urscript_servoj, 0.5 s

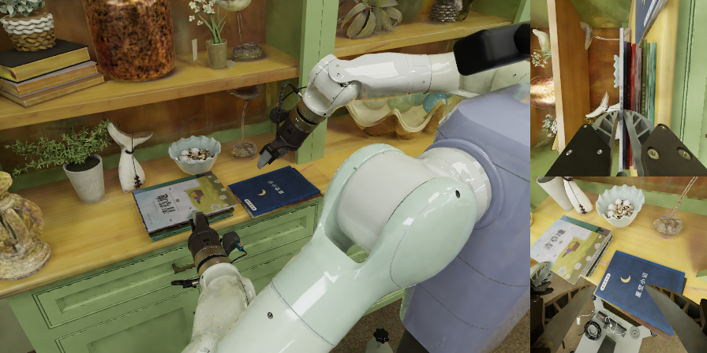R joints -4 -61 -4 -88 132 38 -45, 556 32 131, 43 33 -84, 42 -90 -14, 78. L joints 94 -37 -50 -93 36 18 32, 522 266 58, 99 -14 1, 1 0 -100, 5. Camera -216 481 677, 72 -41 -56, -49 -87 0
servoj([-0.0711, -1.0593, -0.0747, -1.5374, 2.2980, 0.6642, -0.7791]) # right
rq_move(0) # right
servoj([1.6326, -0.6426, -0.8713, -1.6238, 0.6269, 0.3121, 0.5596]) # left
rq_move(239) # left

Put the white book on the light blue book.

servoj([1.7059, -0.6106, -0.8782, -1.6638, 0.6083, 0.3301, 0.6075]) # left
rq_move(182) # left
